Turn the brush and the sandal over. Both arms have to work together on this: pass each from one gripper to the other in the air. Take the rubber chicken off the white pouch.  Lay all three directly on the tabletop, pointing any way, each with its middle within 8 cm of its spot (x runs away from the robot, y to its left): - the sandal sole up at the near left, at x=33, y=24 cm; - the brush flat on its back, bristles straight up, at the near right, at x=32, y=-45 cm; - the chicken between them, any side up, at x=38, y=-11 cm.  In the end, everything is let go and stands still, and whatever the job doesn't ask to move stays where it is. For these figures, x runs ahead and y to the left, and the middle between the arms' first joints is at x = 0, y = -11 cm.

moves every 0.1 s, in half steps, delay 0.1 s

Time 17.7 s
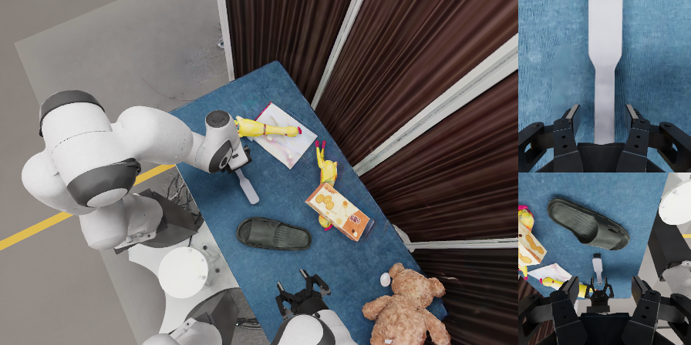C576 R524721231471579555411498455060e439628152 L483783326509599486413501452050e424631295

L497498499510500506500
L501496497513500506500
L508494486517500509500
L508494486515500510500
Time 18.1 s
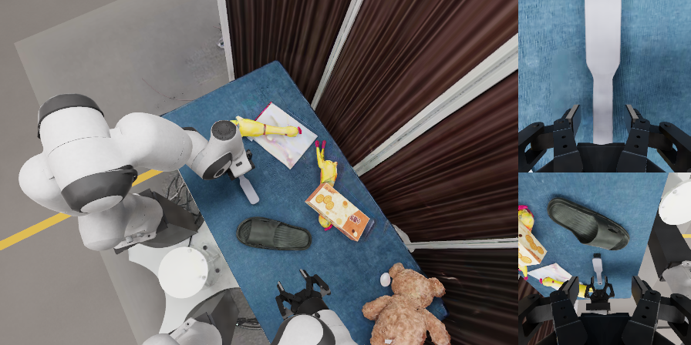C576 R524721231471579555411498455060e439628152 L483782324504600495412501452050e423630293

L501496497511500507500
L498498501505500504500
hold
hold
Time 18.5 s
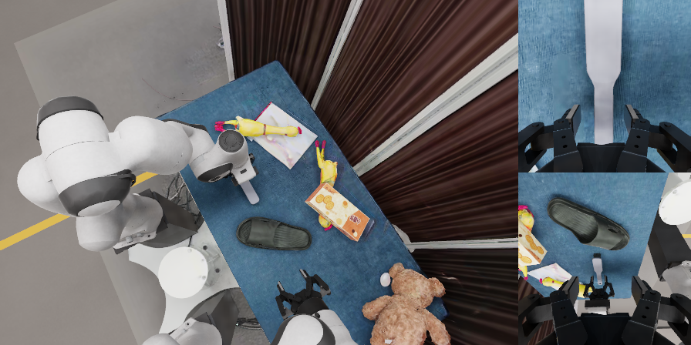C576 R524721231471579555411498455060e439628152 L484782323500600501412501452050e423630291

hold
hold
L500500500500500500460
L500500500500500500460
L502500499500500500460
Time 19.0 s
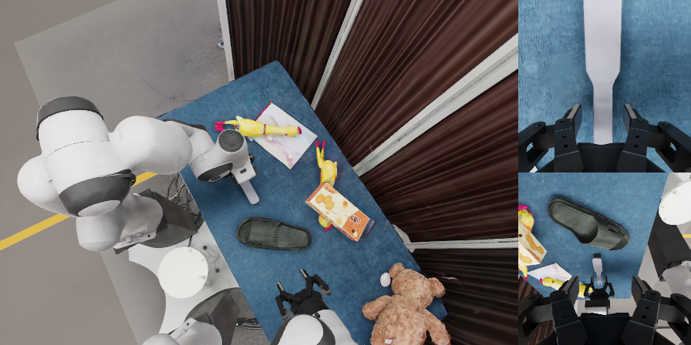C576 R524721231471579555411498455060e439628152 L484782323500600501412501452042e423630292

L500500500500500500462
L500500500500500500472
L500500500500500500479
L500500500500500500479
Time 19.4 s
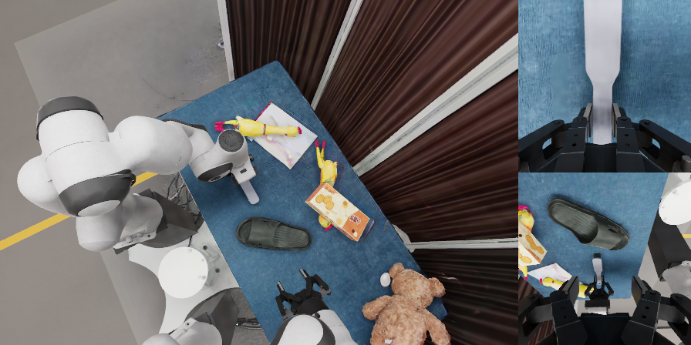C576 R524721231471579555411498455060e439628152 L484782323500600501412501452021e422629291

R500502504505500501500 L501470497500500500479
R500502512510500506500 L501440497
R500504516513500506500 L499418498
R502506511509498504500 L496446500
R502502515512500504500 L507462484487500494490
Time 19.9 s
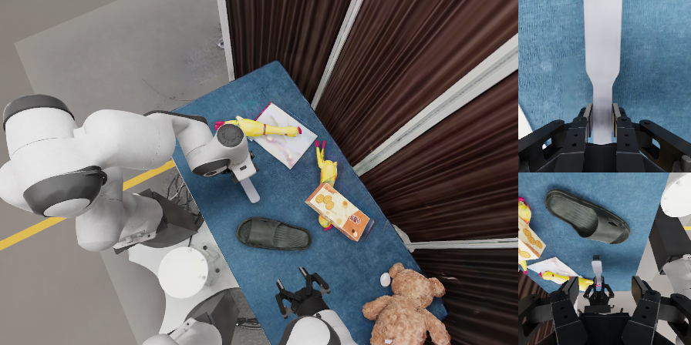C576 R524722233469574559411498455060e442628152 L484770322501600501412501452020e410626291

R501502521517500509500 L519460465475500485490
R499506526522500510500 L526456454464502479490
R502506527521500511500 L524470455464502482490
R501502525520500509500 L525490457465500484490
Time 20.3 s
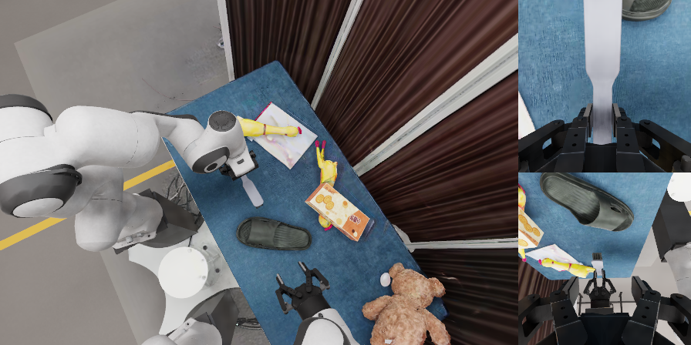C576 R523722237464565567411498455060e446627154 L488762316511598483412501452020e402625291

R503502524520498509500 L532488455465500481490
R503504524521500508500 L530482457464500479490
R503506524521500508500 L528482458464500479490
R501504525520500509500 L529484459465502481490
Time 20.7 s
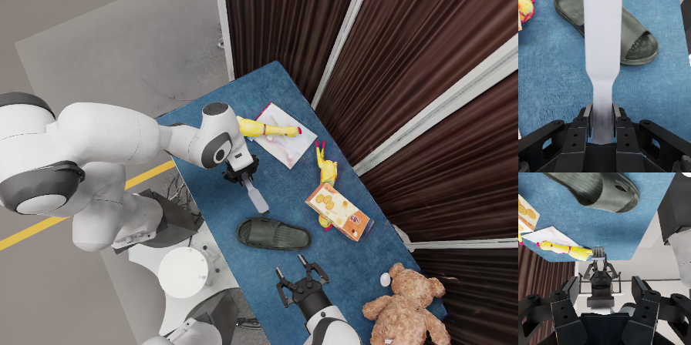C576 R523723242460552575411499454060e453626157 L493759306523588458412501452020e403625292

R501502525520500509500 L531484458468502482490
R504504526521500508500 L529486459466500483490
R504506523521500508500 L526486459465500481490
R503504524521500511500 L526486459465500481490
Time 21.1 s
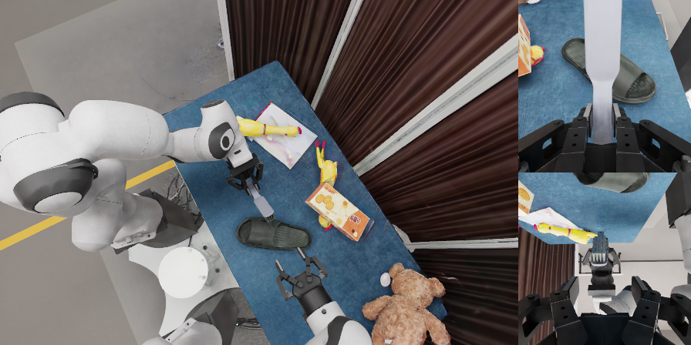C576 R523723247457538582412499453060e460625163 L499755297534571438412501453020e409626293

R503504524520500509500 L528486460465500481490
R503504524520500509500 L528484460465500481490
R503504521520500509500 L526486461466500483490
R504504523521500508500 L526486461466500483490
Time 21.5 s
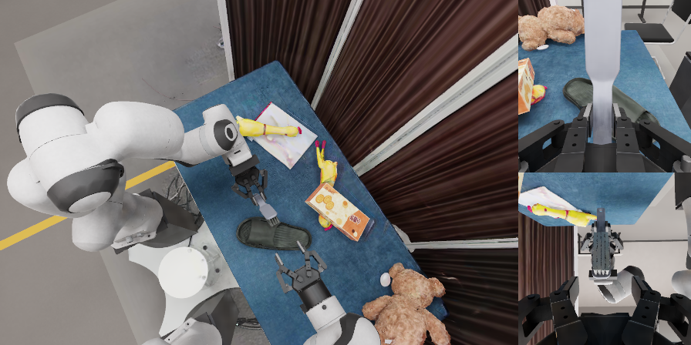C576 R522723251454523586412499453060e468626171 L504751288542548423412501453020e419629293

R503506524520502509500 L526484459466502483490
R502504515512502504500 L517494478479502489490
R503504512511500503500 L513496483483500491490
R504498514512500504500 L514488480480498491490
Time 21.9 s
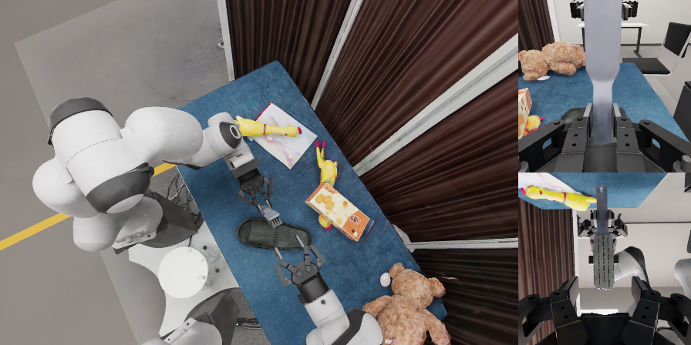C576 R522724255453511588412500453060e475628180 L509749282545527415412501453020e430633293

R503504517513500506500 L513490471477500488490
R502510511507502503500 L510504485490502494490
R500500512 L508498490491502496490
R498496513503502501500 L507492491491500496490
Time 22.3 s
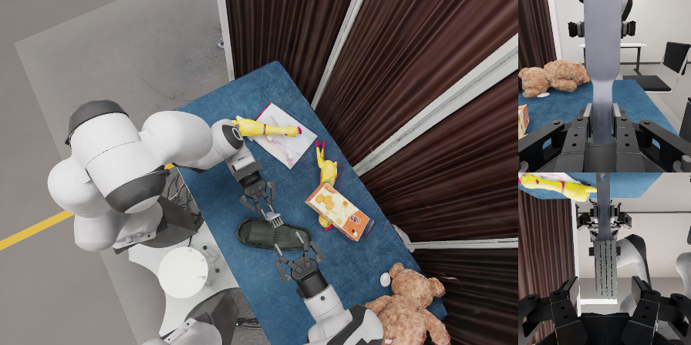C576 R522724258452504588412500452060e479630184 L511747278547514413412502453020e436636293

R496500516504502502500 L505496485488500496490
R495506515505500501500 L506502487491500496490
R498504513505500501500 L507498489488500496490
R498502513 L506498490488500496490
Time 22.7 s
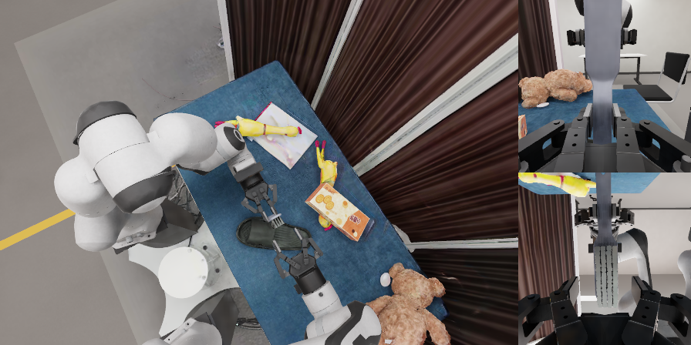C576 R521724260452501588412500452060e479630185 L513745275547506412412502453020e439638293

R500502512503502501500 L504500491491502496490
R500502507 L504502495
R501504502
hold
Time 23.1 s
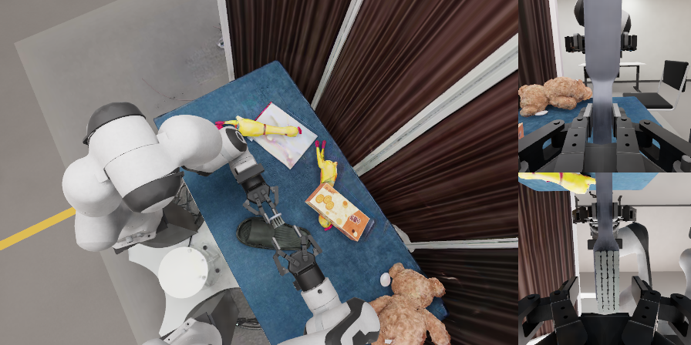C576 R520724262452499588412500452060e480631187 L514745274547501412412502453020e442640294

L497502499
L496502498
hold
hold
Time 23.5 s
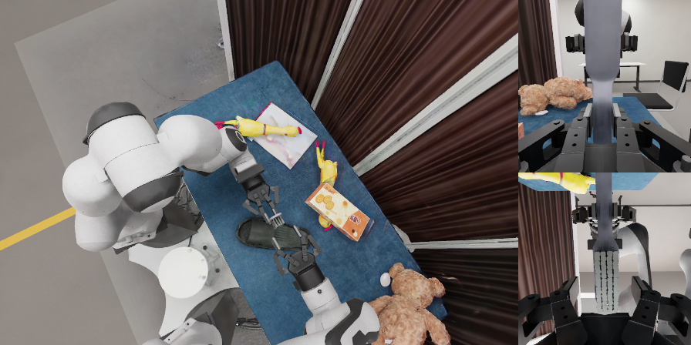C576 R520724262453499588412500453060e480631187 L514745274547501412412502453020e442640294

hold
hold
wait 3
R491500517
R483500531499500498500
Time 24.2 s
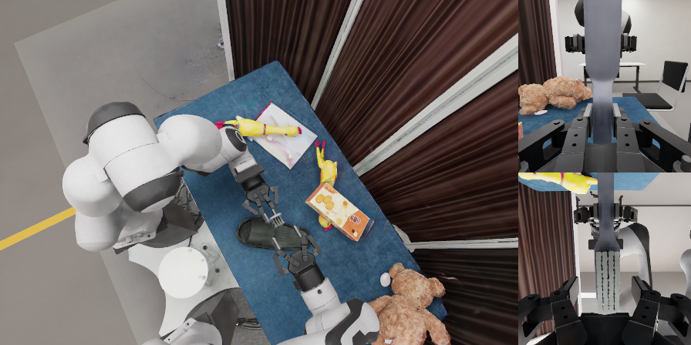C576 R520724263453499588412500453060e480631187 L513745274547501412412501453020e442640294

R478498537
R487496522
R493496511499502498500
R493500511
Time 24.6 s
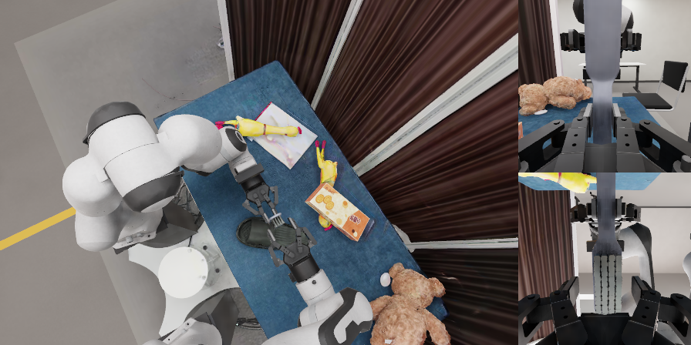C576 R517724268453500588412501453060e478630187 L513745274547501412412501453020e442640294

R487498517
R490498515
R494498513
R494498513
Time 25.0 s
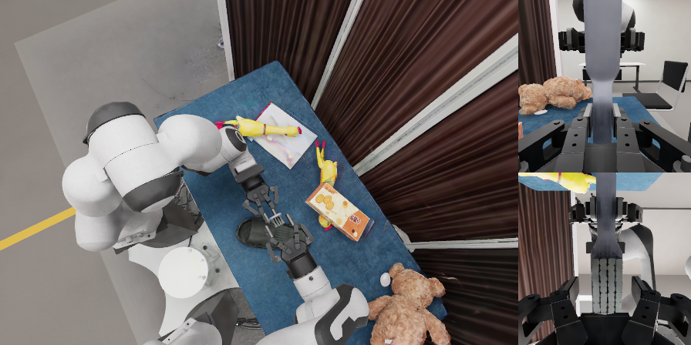C576 R516724271453501588412502453060e477629187 L513745274547501412412501453020e442640294

R490498515497500499500
R494498510
R498496504
hold
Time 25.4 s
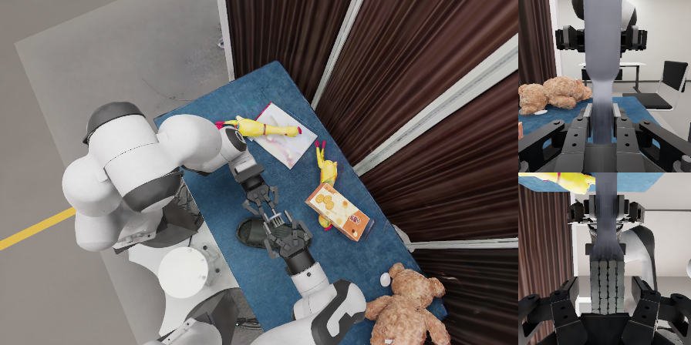C576 R514724273453502588412502453060e476629187 L513745274547501412412501453020e442640294

hold
hold
hold
R500500500500500500460
R498500501500500500460
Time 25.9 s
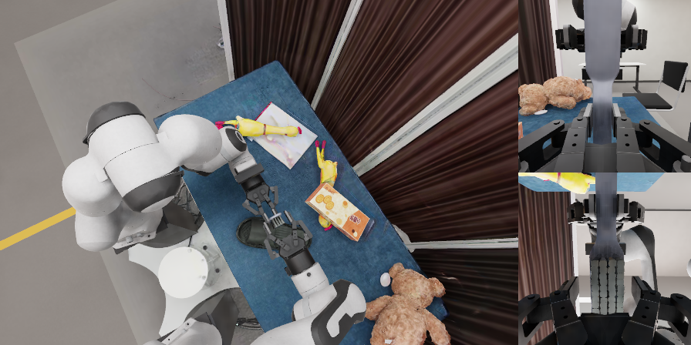C576 R514724273453502588412501453058e476629186 L513745274547501412412501453020e442640294

R498500501500500500460
R498500501500500500460
R501500502500500500464
R501500502500500500465
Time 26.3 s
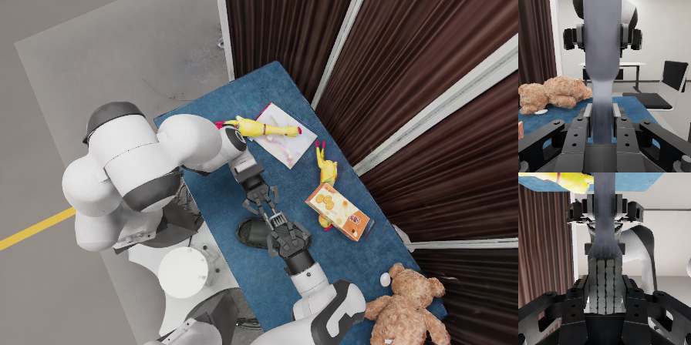C576 R514724273453502588412501453035e476629186 L513745274547501412412501453020e442640294

R501500502500500500465 L500500500500500500531
L498500501500500500531
L484500528500500500531
L472500554500500500523
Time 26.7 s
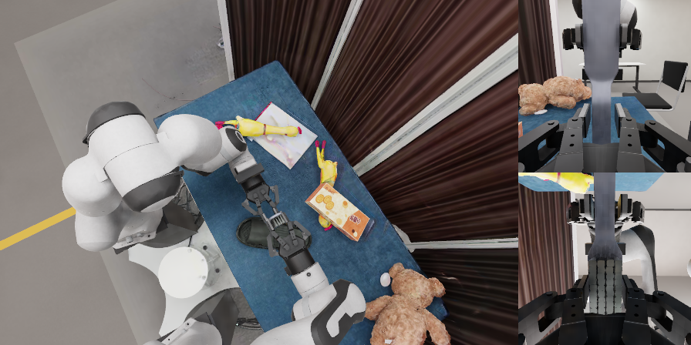C576 R514724273453502588412501453035e476629186 L513745274547501412412501453033e442640295

L473498553500498500515
R505508476488500491490 L473494549502500499506
R510516454476498484490 L472492542504504500500
R508508455480498486490 L473490544
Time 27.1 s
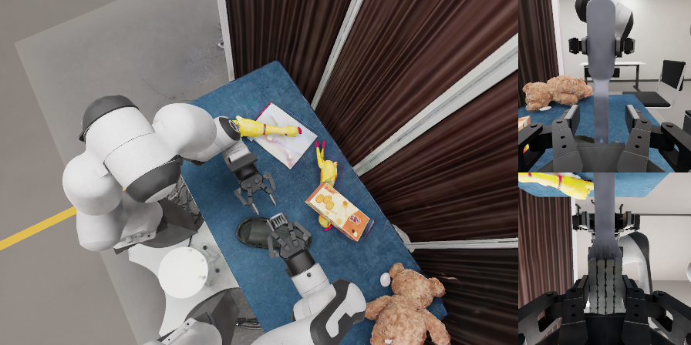C576 R515726271453509588412502453035e475629185 L508745284547502412411502453052e440640298

R505506457481498488490 L469480549503504498500
R504526456475496485490 L466476541508506498500
R505516462478498487490 L473478537506504499500
R504504460481498488490 L467472543507504500500
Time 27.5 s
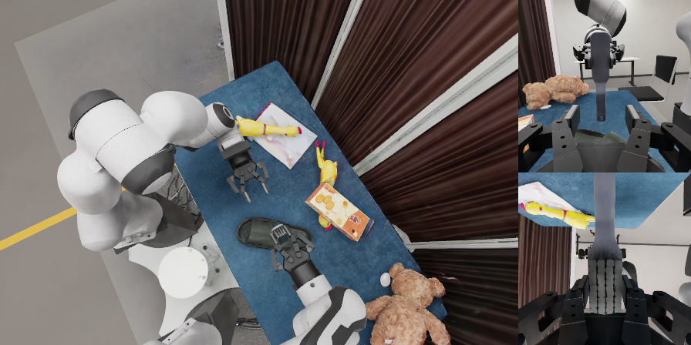C576 R517729262454528584413504451035e469626176 L501740293544505410410505456052e436638301

R505522450475498485490 L463474539509508499500
R506518459477498486490 L472476535508506498500
R502510461480498486490 L471472541508504498500
R505528453475496485490 L464476538509506499500
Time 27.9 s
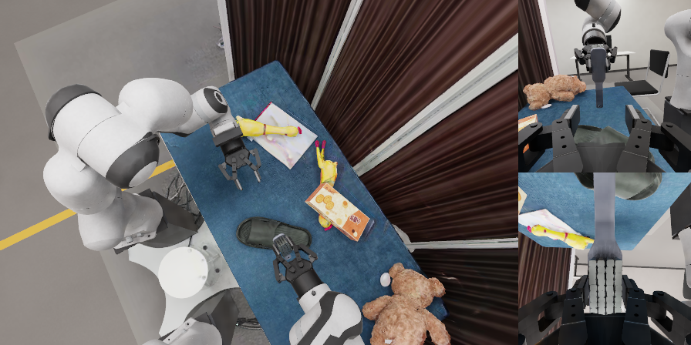C576 R519732254456544579414505450035e463625168 L495735300540509409409509460052e429634302

R506526459478498487490 L470476536509506499500
R504522460481498488490 L469472542506504499500
R509534453475498485490 L464474538508508498500
R506530459477498486490 L472478535508506498500
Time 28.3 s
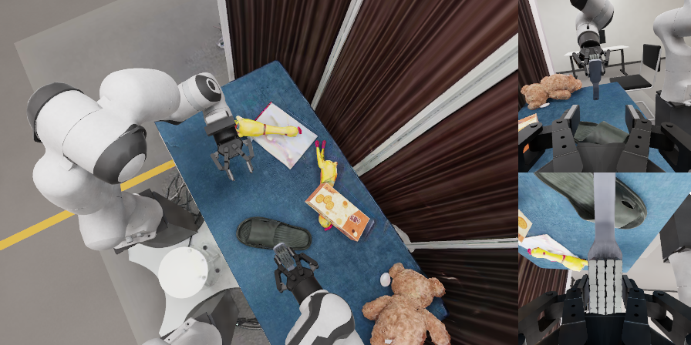C576 R521738245460560569415505447035e460625165 L489730308536514408407513465052e423632303

R502528461480498486490 L468470540509504499500
R506540452476498484490 L465472539509506499500
R508536458478498487490 L472476535507506500500
R504532460478498487490 L486484520
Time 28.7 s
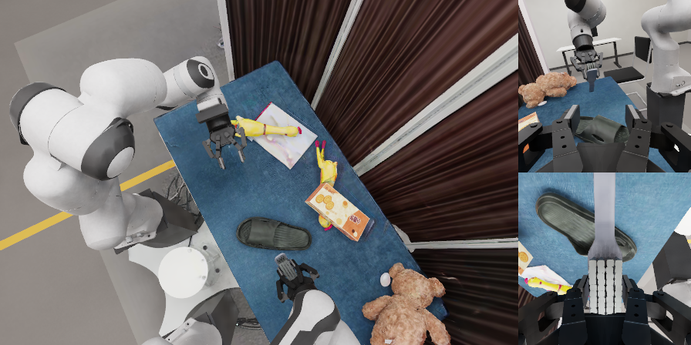C576 R523746237467575558416505446035e457625163 L482724316533520408406516470052e418630303

R511538452474496483490
R506536459477498486490 L502506496
R502536461480498486490 L501502502
R512538453476498484490 L501500502
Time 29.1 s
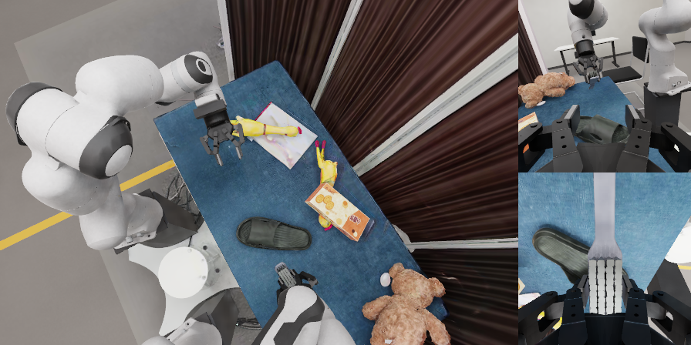C576 R524753229474585545418504443035e456625163 L481724316532520407406516471052e417630303

R507534456478498487490
R503536459478498487490
R512540453474498483490
R508538458477498486490
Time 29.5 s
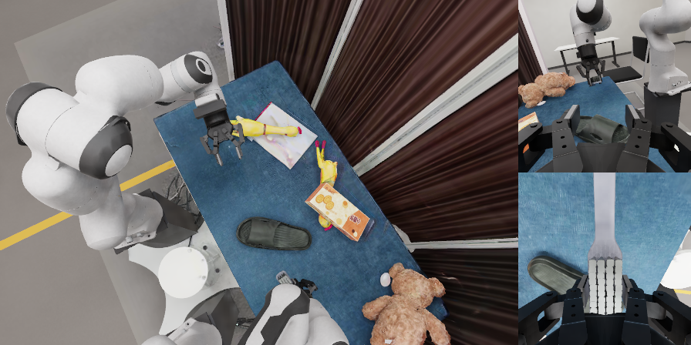C576 R527760220482594530419504442035e456625165 L481723317532520407406516471052e417630303

R504538460478496487490
R515536454476496484490
R509536457477498486490
R505542462480498486490
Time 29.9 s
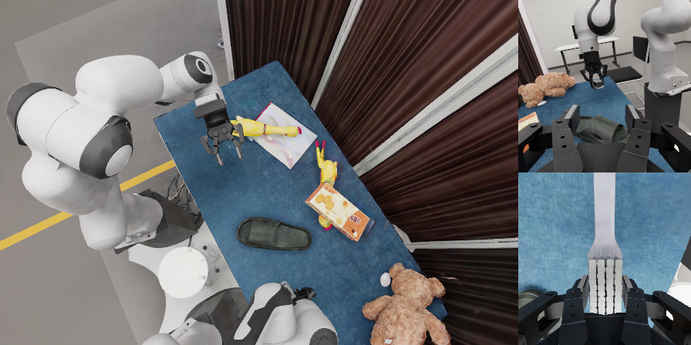C576 R529768211492599514420502439035e458625169 L481724317532520408406516471052e417630303

R510544462477498486490
R511550456477498486490
R505548474486498492490
R506538490495500496490
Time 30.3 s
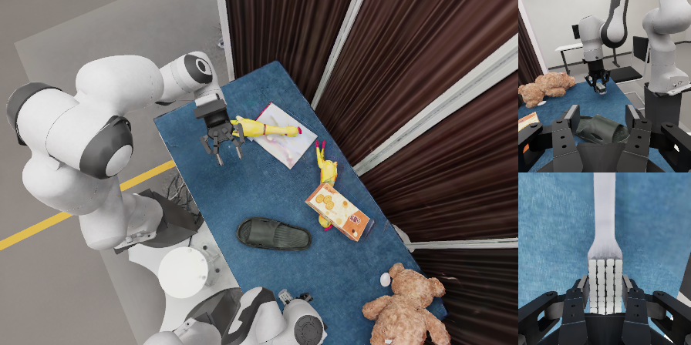C576 R530778204500600500421501438035e465625175 L481724317532520408406516471052e417630303

R502534496
R501528497498500497490
R502520496
R501516497
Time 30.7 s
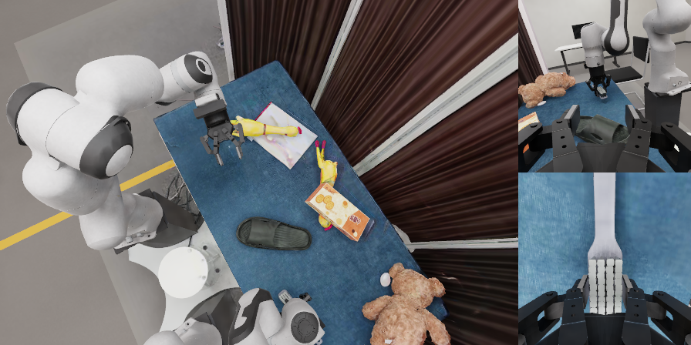C576 R530784203502600498421501439035e473627180 L481723317532520407406516471052e417630303

R501516497
R502516496497498499490
R502514496
R501514497
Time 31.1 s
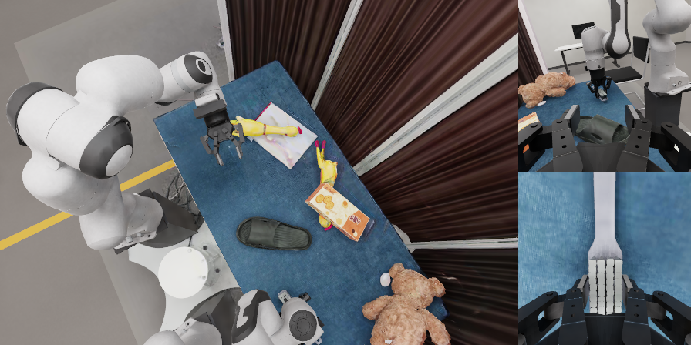C576 R531787202502600497421500438035e477629181 L481723317532520407406516471052e417630303

R500508500
R500504500
hold
hold
